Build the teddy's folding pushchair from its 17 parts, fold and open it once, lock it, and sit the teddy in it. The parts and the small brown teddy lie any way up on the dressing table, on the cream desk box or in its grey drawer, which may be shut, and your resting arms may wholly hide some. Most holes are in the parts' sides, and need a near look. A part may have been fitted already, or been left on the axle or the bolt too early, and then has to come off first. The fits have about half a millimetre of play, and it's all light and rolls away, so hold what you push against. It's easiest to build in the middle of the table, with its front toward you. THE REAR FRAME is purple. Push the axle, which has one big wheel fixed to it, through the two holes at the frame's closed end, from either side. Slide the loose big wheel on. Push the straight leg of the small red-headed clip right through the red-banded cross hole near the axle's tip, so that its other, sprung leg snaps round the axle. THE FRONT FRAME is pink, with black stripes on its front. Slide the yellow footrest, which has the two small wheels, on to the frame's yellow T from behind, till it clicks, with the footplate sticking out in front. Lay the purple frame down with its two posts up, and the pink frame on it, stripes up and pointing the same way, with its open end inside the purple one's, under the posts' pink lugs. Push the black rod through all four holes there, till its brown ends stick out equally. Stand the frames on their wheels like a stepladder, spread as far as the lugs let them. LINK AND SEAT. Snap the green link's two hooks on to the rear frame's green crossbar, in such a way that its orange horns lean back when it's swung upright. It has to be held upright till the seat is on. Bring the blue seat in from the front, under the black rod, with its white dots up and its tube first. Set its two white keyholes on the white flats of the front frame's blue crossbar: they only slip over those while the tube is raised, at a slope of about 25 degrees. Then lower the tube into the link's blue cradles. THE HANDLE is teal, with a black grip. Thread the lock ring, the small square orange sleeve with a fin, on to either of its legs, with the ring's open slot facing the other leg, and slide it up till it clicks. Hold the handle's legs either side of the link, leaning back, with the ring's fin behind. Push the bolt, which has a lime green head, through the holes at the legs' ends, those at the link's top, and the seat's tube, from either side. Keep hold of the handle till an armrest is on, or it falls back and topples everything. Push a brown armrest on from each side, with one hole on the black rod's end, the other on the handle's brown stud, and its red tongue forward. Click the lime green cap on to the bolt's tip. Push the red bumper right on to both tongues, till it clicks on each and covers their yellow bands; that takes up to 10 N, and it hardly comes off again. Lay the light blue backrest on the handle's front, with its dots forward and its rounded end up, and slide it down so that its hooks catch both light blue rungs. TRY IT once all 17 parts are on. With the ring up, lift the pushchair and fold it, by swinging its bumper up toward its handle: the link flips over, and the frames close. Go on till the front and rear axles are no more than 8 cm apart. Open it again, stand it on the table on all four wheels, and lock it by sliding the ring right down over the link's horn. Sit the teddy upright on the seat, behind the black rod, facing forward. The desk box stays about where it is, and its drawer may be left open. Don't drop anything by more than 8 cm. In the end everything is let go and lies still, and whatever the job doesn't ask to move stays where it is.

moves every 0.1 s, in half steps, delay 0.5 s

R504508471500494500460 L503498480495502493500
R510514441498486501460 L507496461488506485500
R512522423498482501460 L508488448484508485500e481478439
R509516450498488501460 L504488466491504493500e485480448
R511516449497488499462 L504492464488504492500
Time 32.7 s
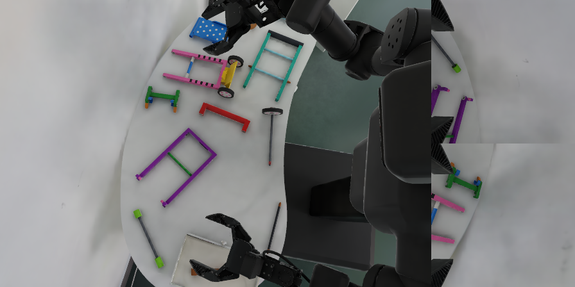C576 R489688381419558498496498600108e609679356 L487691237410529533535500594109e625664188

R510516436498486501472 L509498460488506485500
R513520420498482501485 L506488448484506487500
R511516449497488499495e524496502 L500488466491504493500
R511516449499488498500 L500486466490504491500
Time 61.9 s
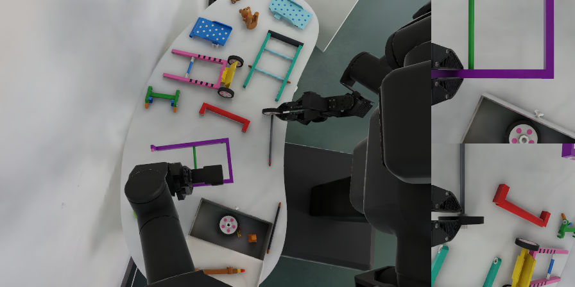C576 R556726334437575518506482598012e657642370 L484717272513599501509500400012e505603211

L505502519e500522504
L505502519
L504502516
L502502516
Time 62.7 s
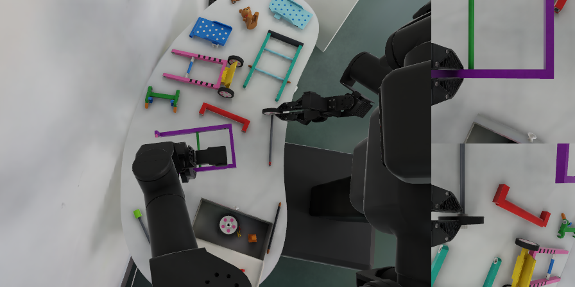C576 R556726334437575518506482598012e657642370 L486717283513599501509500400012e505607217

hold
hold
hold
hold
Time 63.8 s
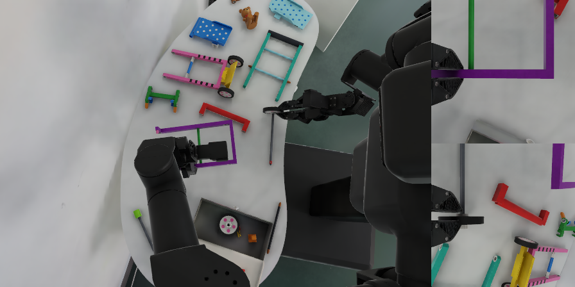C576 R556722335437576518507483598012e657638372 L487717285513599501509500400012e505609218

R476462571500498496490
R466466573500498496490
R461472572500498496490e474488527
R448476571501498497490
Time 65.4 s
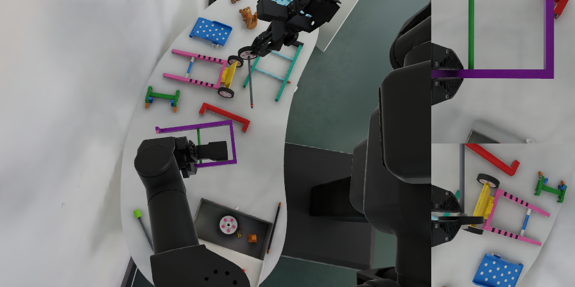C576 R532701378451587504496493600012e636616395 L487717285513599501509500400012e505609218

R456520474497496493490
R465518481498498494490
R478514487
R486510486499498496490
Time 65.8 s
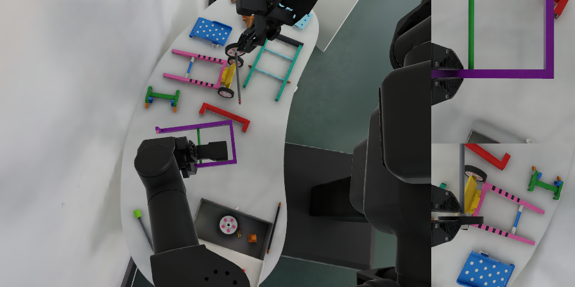C576 R521703380455589501494496600012e622614400 L487717285513599501509500400012e505609218

R491508482
R494506483
R496506484
R497508486499498496490
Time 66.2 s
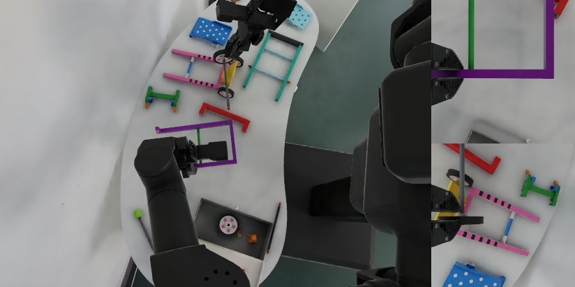C576 R512706376459591498492499600012e608611402 L487717285513599501509500400012e505609218

R496506484
R495506487
R496506491
R500504496
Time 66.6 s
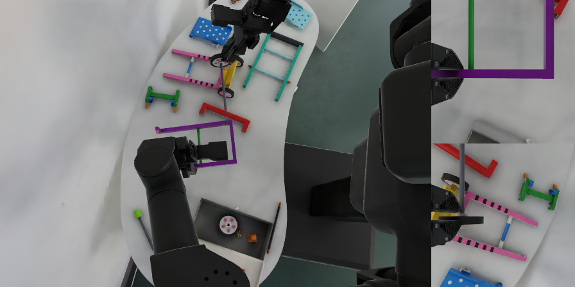C576 R510707373460591497492499600012e603611402 L487717285513599501509500400012e505609218

hold
hold
hold
R500502494
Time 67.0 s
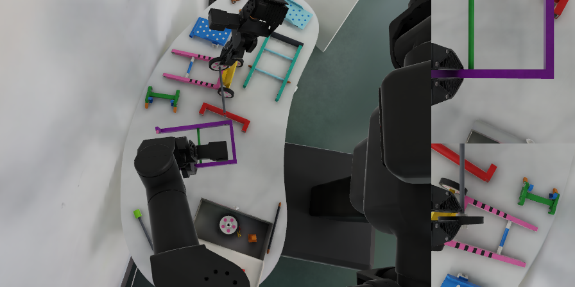C576 R509707371461592496491500600012e600610402 L487717285513599501509500400012e505609218

R499500485501500502490
R500500487
R503502492
R504502494
R502500489
R503500484
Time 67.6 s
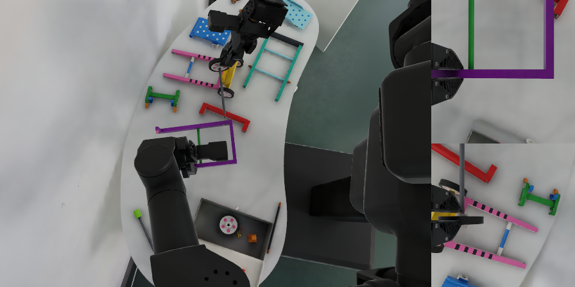C576 R509707370461592497491500600012e600610402 L487717285513599501509500400012e505609218

R503502484
R504502483
R504502483
R501500487
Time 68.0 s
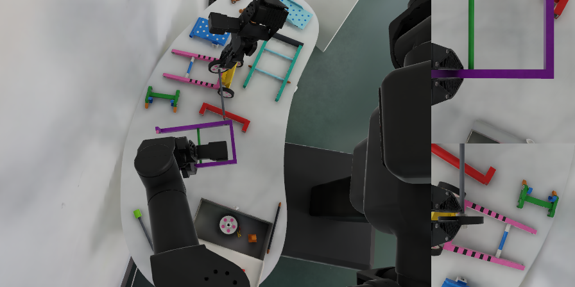C576 R509708368460592497491500600012e599610402 L487717285513599501509500400012e505609218

R501500491
R500500496
hold
hold
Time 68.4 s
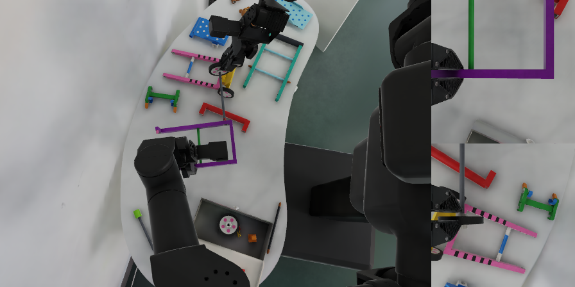C576 R509708366460592497491500600012e599610402 L487717285513599501509500400012e505609218

R503502484
R503502473498500501490
R505502451
R506502438
R508500424
R508500424
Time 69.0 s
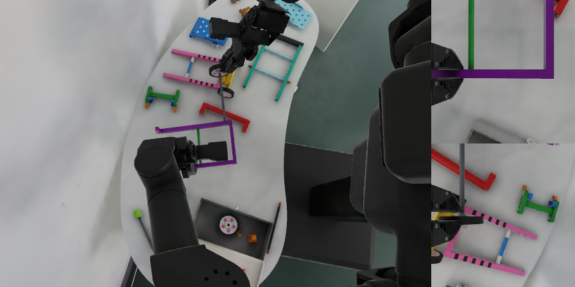C576 R509708365460592497491500600012e598610402 L486717285513599501509500400012e505609218

R505500451
R505502451
R505502440
R506500448
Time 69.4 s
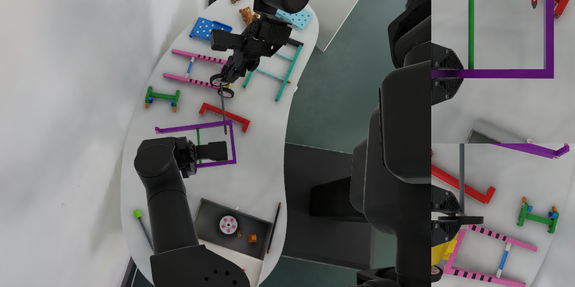C576 R510708355460591496492500600012e594611402 L486717285513599501509500400012e505609218

R504500471
R503500480
R503500473
R502500476
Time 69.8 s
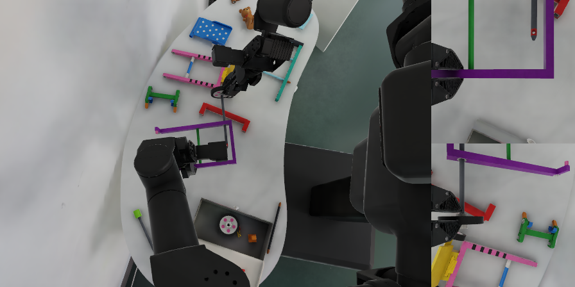C576 R511708344460591497492500600012e588611401 L486717285512599501509500400012e505609218

R503500473
R503498469
R504498464
R502500467
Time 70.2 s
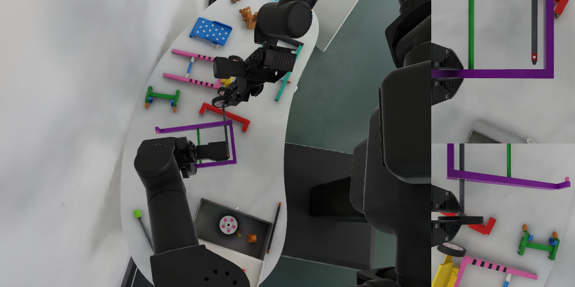C576 R512708337460591496491501600012e583612399 L486717285513599501509500400012e505609218

R501500474
R501498480
R500498483
R500498487
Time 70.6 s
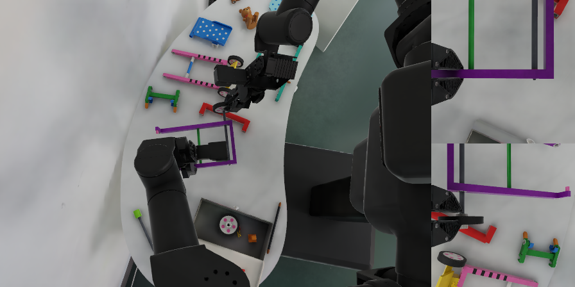C576 R512708332460591496492500600012e579612398 L486717285513599501509500400012e505609218

R500498487
R501498487
R501500485
R500500489
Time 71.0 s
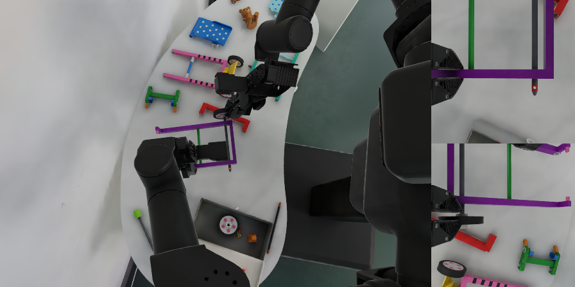C576 R513708327460592496491501600012e575613397 L487717285513599501509500400012e505609218

R500498494
hold
hold
hold
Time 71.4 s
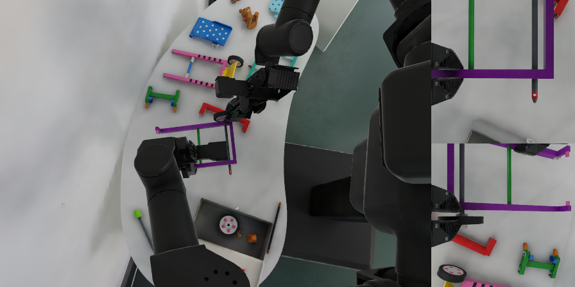C576 R513708325460592496491501600012e573614396 L487717285513599501509500400012e505609218

R499526498 L500528500
R500548500 L500550500499500498490
R502550499 L506552498
R502540499 L504544499
R500534500 L499536498e503538501
R500530500 L501532497501500497490e503538497
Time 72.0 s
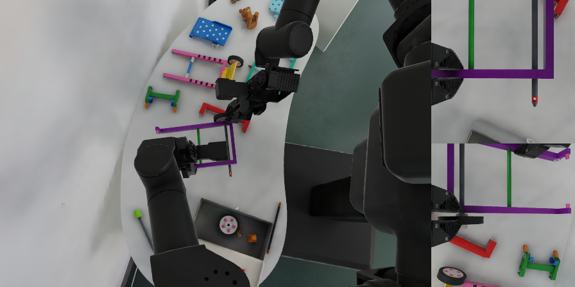C576 R513709324460591496491500600012e572614395 L486718286512599501509500400012e505610218

R500524500 L504528499
R498516501 L500518500
R498514501 L500514500
R498514501502500499490 L499516498
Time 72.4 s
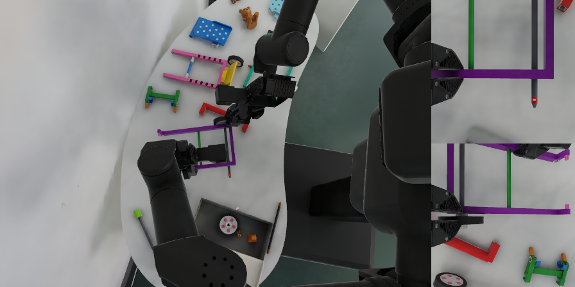C576 R513717324460591496491500600012e571618394 L486726286513599501509500400012e505616221

R498516501 L502518499e503524497
R498510501 L500512500e504524494
R498510501 L502510499
R498510501 L499510498
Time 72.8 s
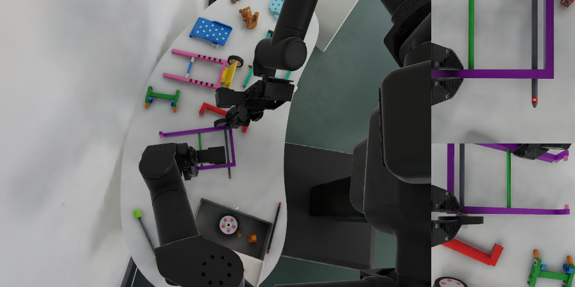C576 R513721324460592496491501600012e569620393 L487731286514599502509500400012e506621221

R498508501 L500508500
R499504503 L500504500
hold
hold
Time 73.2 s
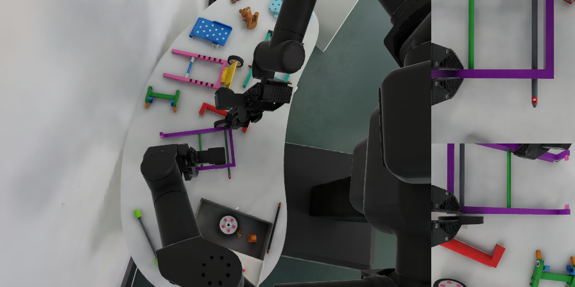C576 R513723324461592497491500600012e568621392 L487733286514599502509500400012e506624220

L500502500500500500517
L500502500500500500517
L499502498500500500514
L499500498500500500506
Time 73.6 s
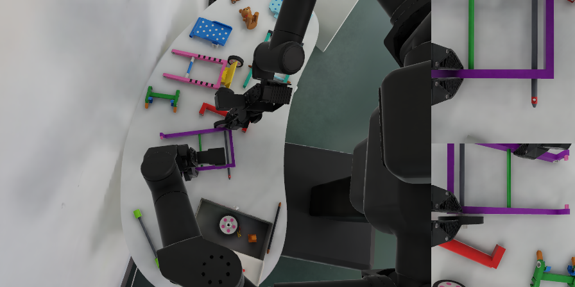C576 R513724324461592497491500600012e568622392 L487734286514599502509500400012e506625221

hold
hold
hold
hold
hold
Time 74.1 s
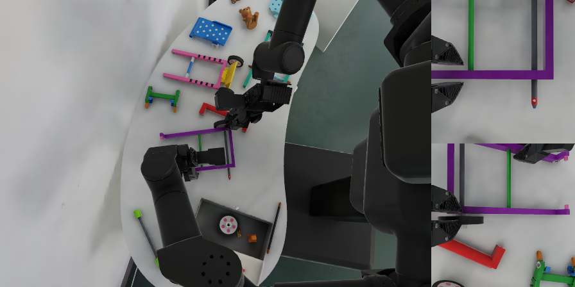C576 R513724323460592496491500600012e568622392 L487734286514599502509501400027e506625221

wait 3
L497486499
L496472500
L490446502
L488428502
L488450502
L495482504
hold
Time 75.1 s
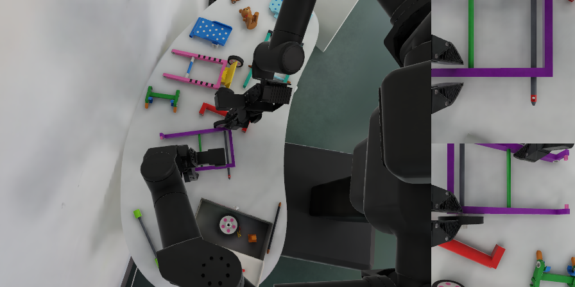C576 R513725324460592496491500600012e568622392 L487733285515599502509500400028e506624220

hold
hold
hold
R496486500 L512488481502486495540
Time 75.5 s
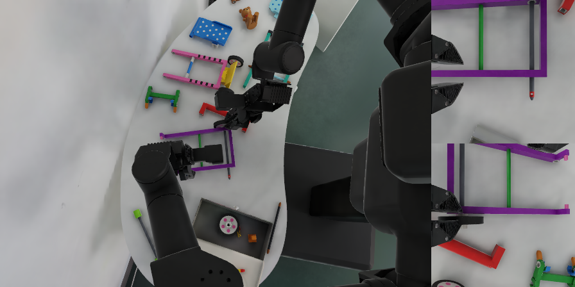C576 R513725324460592496491500600012e568622392 L485723285514599502509501400028e505619217

R491472499 L524474461505472492540
R487460499 L525468448505466492540
R486458497 L529468453507468491535
R488460496 L533476447507468491524
R488460496 L534480442507468491514
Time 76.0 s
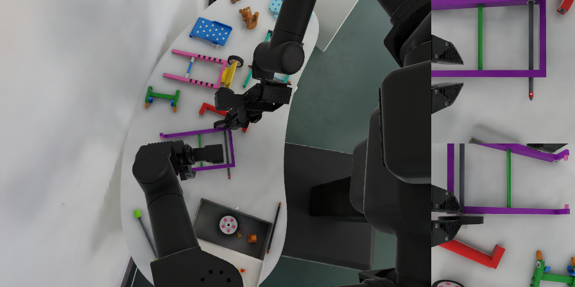C576 R513724324461592497491500600012e568621392 L486723285515599503511501401032e505618215

R488460496 L539488438505470490505
R487462499 L538492436505470490500
R490472497 L525496459504480494500
R495486498 L524500457504480494500
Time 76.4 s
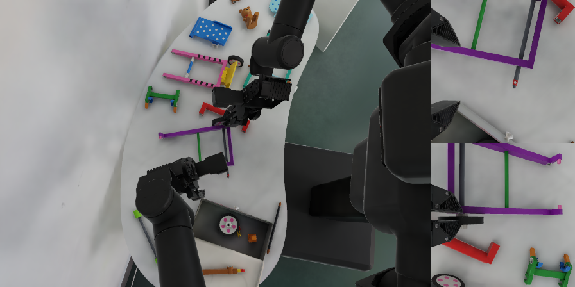C576 R511718324461592497491500600012e569618393 L491718275520597511534503406081e507615199

R499494496 L532502449506474493500
R499496498 L524504455502480495500
R499496498 L527508458503480492500
R499496498 L528514451505472492500
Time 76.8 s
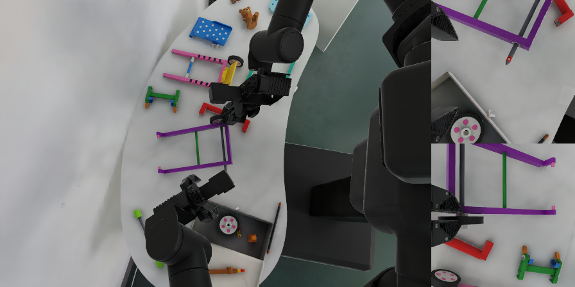C576 R510712324461592497491500600012e569615393 L498716263523595519553504416090e514613182

R499496496 L521516460502478495500
R501498497 L523520470504482494500
R501498497 L521524471504480494500
L524530463503480490500
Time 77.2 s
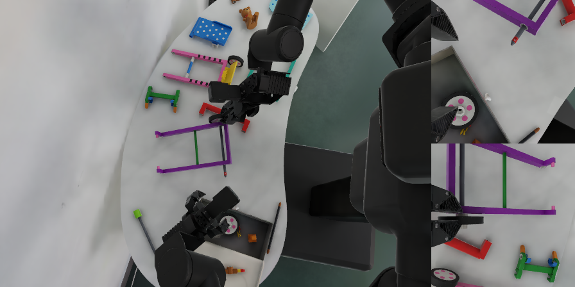C576 R509711324461592497491500600012e569615393 L504716254524593526567504426090e522614170

L517516483502490495500
L510514486501490497500
L508516486501488497500
L513518482500490496500
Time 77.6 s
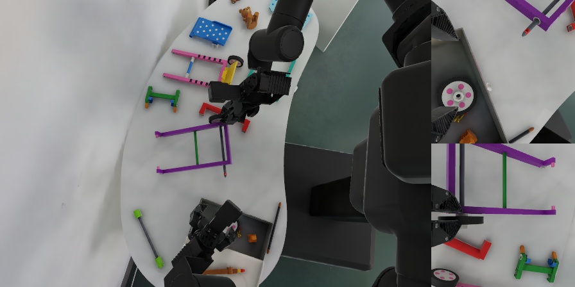C576 R509711324460592497491500600012e569615393 L507720247523592532577503436090e528615163

L511514485500492496500
L508512488501492497500
L507512489501492497500
L507512489501494497500
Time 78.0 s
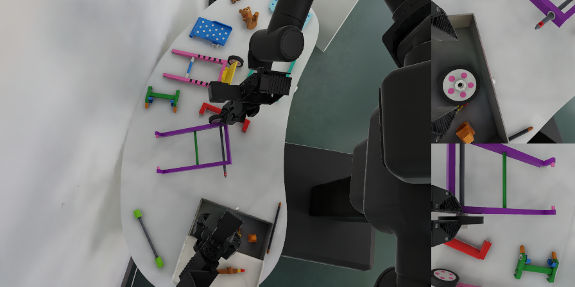C576 R509711324460592497491500600012e569615393 L509723243522591536583502444090e532617159

L507512489501494497500
L503508492
L502504495
hold
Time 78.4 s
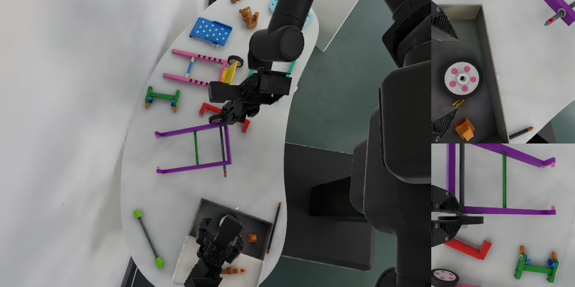C576 R509711324460592497491500600012e569615393 L511726240522590538586500449090e535617157

hold
hold
hold
L501506504495512504500
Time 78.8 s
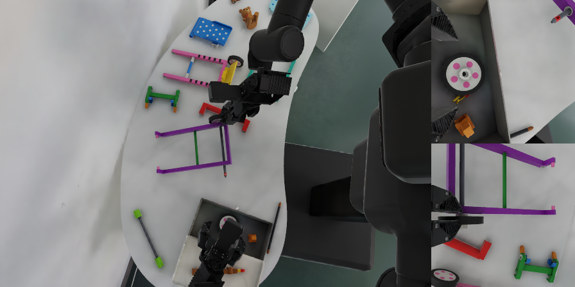C576 R509711323460592497491500600012e569615393 L512727239522589539587499452090e536618157

L503510507491524510500
L508518514493520509500
L508522516497512503500
L511524511498508501500
L507522506497506503500
L506514504
L504512505
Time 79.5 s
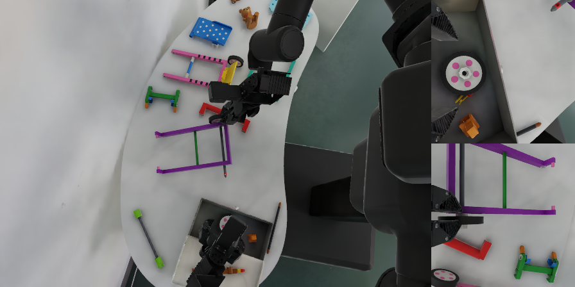C576 R509711323460592497491500600012e569615393 L513729239522592534583501444090e533618159

L504512505
L504514505
L504512505
L503510503
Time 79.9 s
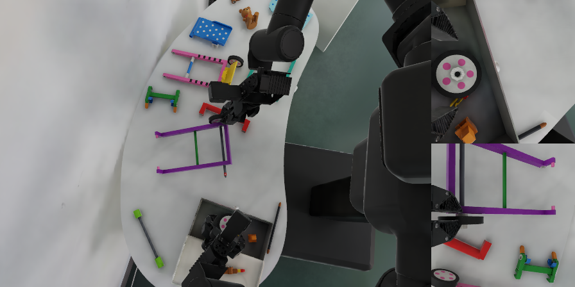C576 R509711323460592497491500600012e569615393 L514733241522593531580501440090e530620162

L503510501
L500506500500500500460
L500502500499500498460
L500500500500500500460
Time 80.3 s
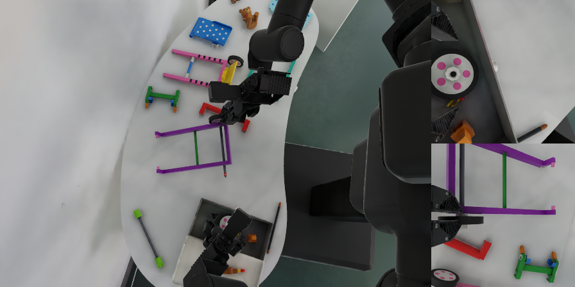C576 R509711323460592497491500600012e569615393 L515736242522593531579502439090e529621163

L495500498501500502460
L495498498501500502460
L495500498498500501460
L496500500
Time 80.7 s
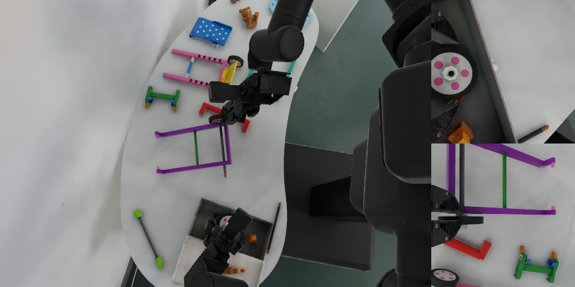C576 R509711323460592497491500600012e569615393 L515737243522593531579501439078e528621164

L496500500
L496500500
L496500500
hold
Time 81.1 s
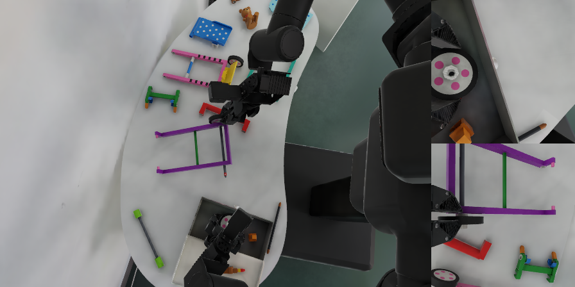C576 R509711323460592497491500600012e569615393 L516737243523592531579501439072e528621163

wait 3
L500460500
L503420501
L499400509505504502490
L498400511507506506490
L497434516510516515490
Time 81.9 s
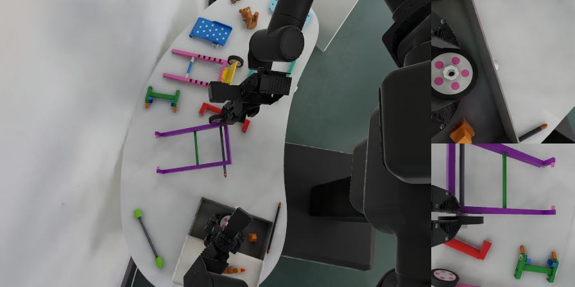C576 R509711323460592497491500600012e569615393 L515737242522593530579501439072e528621163

L498464522513524523490
L506484521513528523490
L508490521513528523490
L507492519513528523490
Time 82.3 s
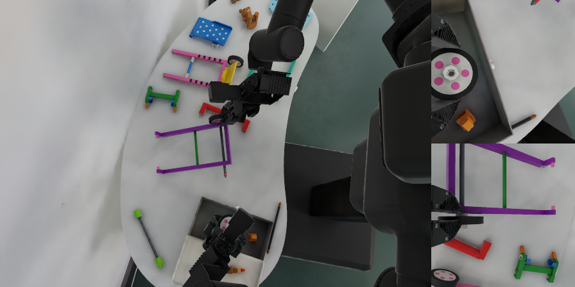C576 R509711323460592497491500600012e569615393 L515723242522593530578501438072e533616159

L507492519513528523490
L507492519515528522490
L508494521515528522490
L507494519512528521490
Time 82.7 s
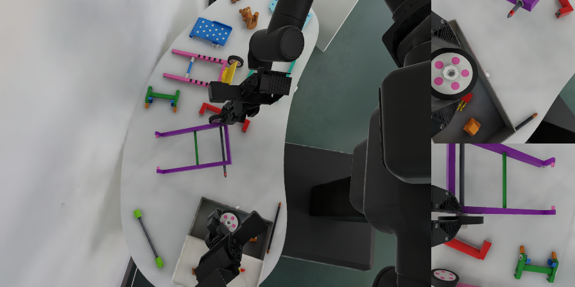C576 R509711323460592497491500600012e569615393 L513716245512593535565519427072e538614155

L507494519512528521490
L506494517513526523490
L504494516513526523490
L508494516512528521490
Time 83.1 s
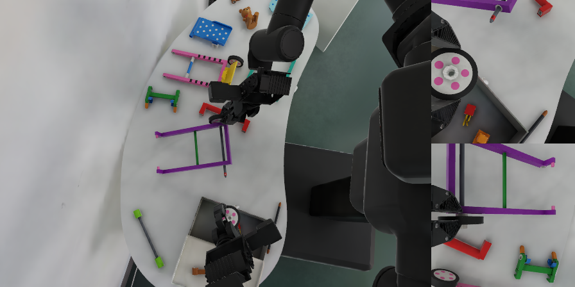C576 R509711323460592497491500600012e569615393 L513714249503591542544537418072e541615153

L506494517510528522490
L504496516511526524490
L506496517513526523490
L510496515512528521490
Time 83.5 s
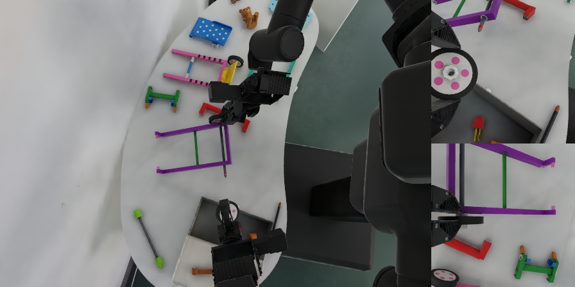C576 R509711323460592497491500600012e569615393 L512713253496586550520550416072e542615152

L508496516512528521490
L506496515512526521490
L508498514510526522490
L508498516510528522490
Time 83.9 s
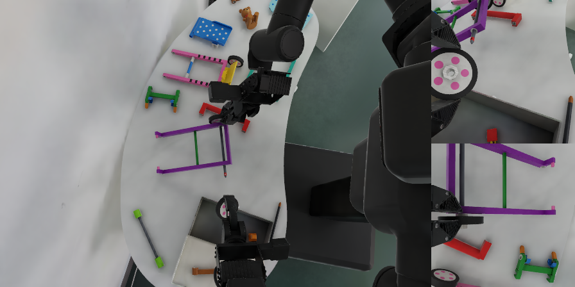C576 R509711323460592497491500600012e569615393 L512711257491580559493559419072e543615151

L508498516512528521490
L506498515512526521490
L506498515510526522490
L506496517511528524490
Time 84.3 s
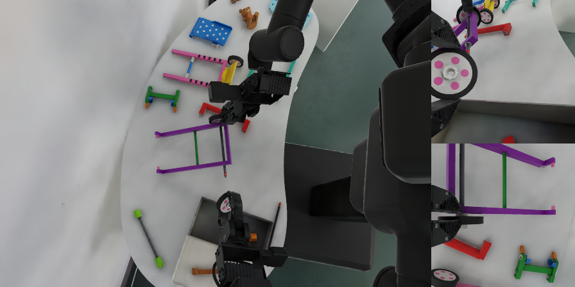C576 R509711323460592497491500600012e569615393 L512710260490573568466562429072e543616151

L506496517513528523490
L506498515512526521490
L506500515512526521490
L506498515512526521490e478500515
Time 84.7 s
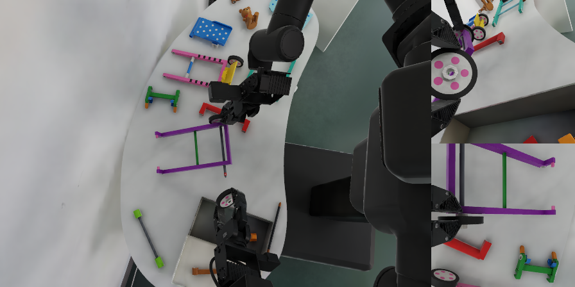C576 R509711323460592497491500600012e569615393 L512708263493565576443559444072e542616152

L506500515510526522490e476500516
L502502516511526524490
L502504516511526524490
L505526509508518514490
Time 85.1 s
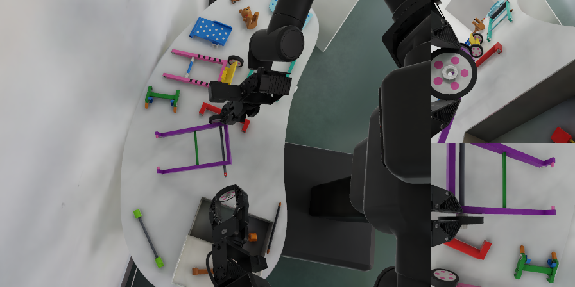C576 R509711323460592497491500600012e569615393 L512707267498556583423551463072e540617153

L504536505504508505490
L506540500501504502490
L504524500
L505518507
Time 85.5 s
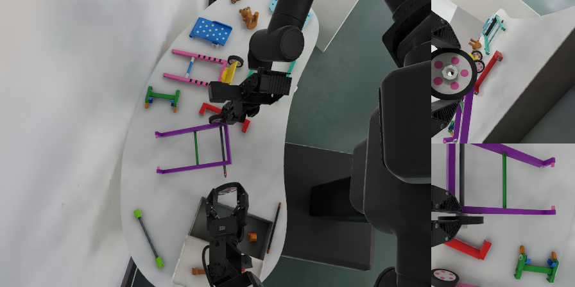C576 R509711323460592497491500600012e569615393 L512706271505549587409539483072e536618157

L504514511
L504514511
L502514510
L502514510
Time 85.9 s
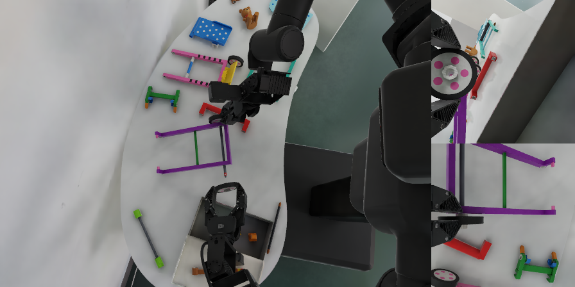C576 R509711323460592497491500600012e569615393 L512711272508547588406533490072e532621160

L502514510
L503512507
L504508505
L500500500500500500490
